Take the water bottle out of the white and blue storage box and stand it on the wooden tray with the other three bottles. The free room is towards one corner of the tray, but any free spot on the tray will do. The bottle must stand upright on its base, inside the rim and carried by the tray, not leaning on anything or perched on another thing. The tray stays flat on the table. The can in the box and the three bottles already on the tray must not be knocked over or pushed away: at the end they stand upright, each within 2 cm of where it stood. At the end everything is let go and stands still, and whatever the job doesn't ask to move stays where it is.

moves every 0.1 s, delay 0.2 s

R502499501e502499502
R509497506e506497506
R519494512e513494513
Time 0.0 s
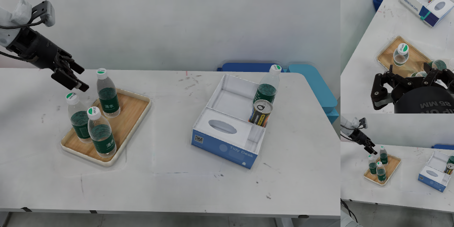C549 R439618378554582517537494407085e337587327

R529491517501500499500e521492519
R539489520501500498500e527491524
R549488523e535488528
R558488524500501498500e544485532
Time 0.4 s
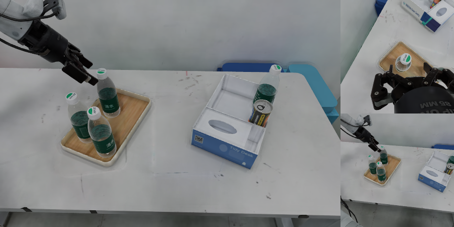C549 R447615383555582518538494408085e343585333

R567487524e551484533
R573488523501501499500e557484532
R582490520e564483531
R587491515501501499500e568483527
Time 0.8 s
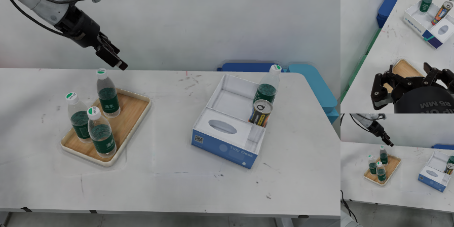C549 R469610394557580518539493408085e360579344

R591493511e572485523
R593494506501502499500e576486519
R595497501e578487514
R595500496502501500500e578488508
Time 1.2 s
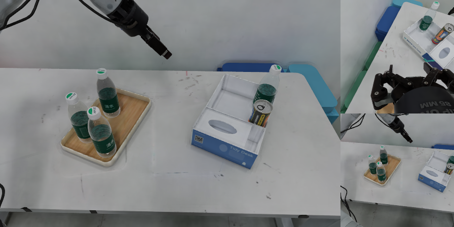C549 R502606401559579520540493408085e386573353

R592503491e577490503
R589504485503502501500e575491498
R583506482503502501500e571493493
R578507478502502501500e566495490
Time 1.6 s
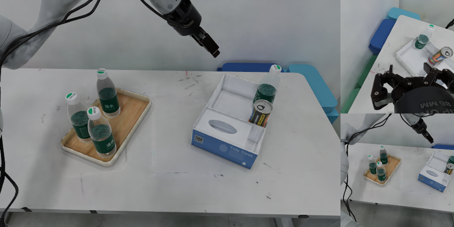C549 R537606401559578522540495409085e415569355

R570507478502501500500e560497487
R561507478e552498487
R551508479502502501500e544499487
R541507483e536499488
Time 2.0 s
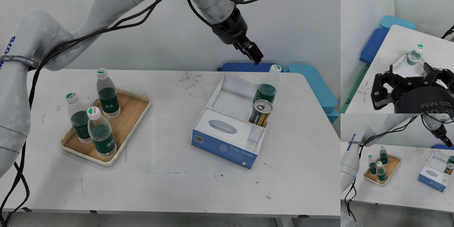C549 R565608394559577523540497408085e439567351

R531505485502501500500e526499490
R518503490e514500494
R507501496e506500497
hold
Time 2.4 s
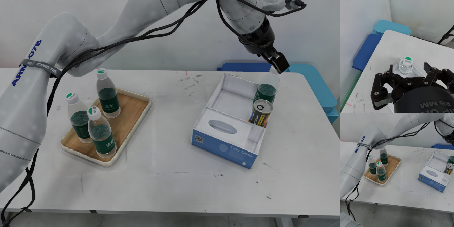C549 R579610388559577524539500408085e451567347

hold
hold
hold
R504506503500500500478
R508510504500500500478
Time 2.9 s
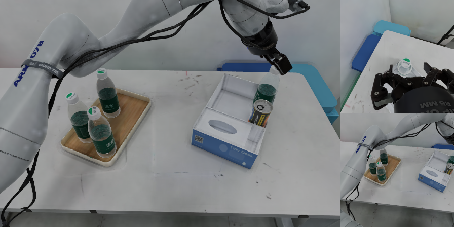C549 R580610388559577525539500408085e452567347

R510512504500500501485
R509511502
R507508501
R504508500500500500484
